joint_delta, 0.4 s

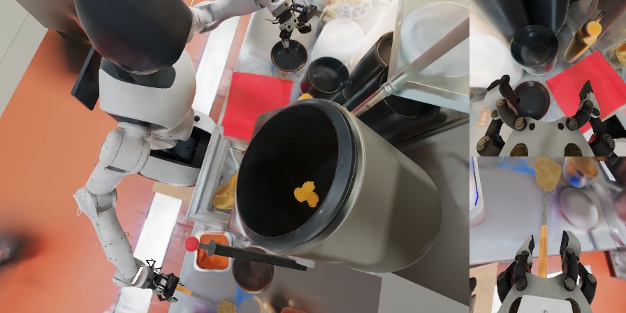R joints 58 53 -38 -75 -71 -35 -3, 251 -725 51, 85 -25 -47, -8 -94 34, 53. L joints 82 -45 -121 -106 21 -29 -74, 456 430 274, 74 -34 -58, -42 -91 0, 121. Camera 377 -302 1103, -6 20 -98, 96 28 0

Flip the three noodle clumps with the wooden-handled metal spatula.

R428516592402578471586513
